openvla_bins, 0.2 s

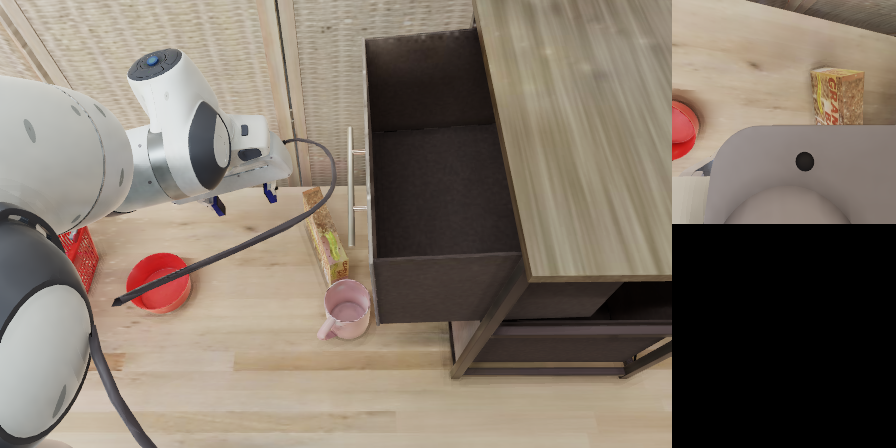R -152 -38 837, 22 51 83, 97 -23 -11, 80. Camera 889, -4 -51 -86

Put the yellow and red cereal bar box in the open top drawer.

141 132 134 126 128 120 255
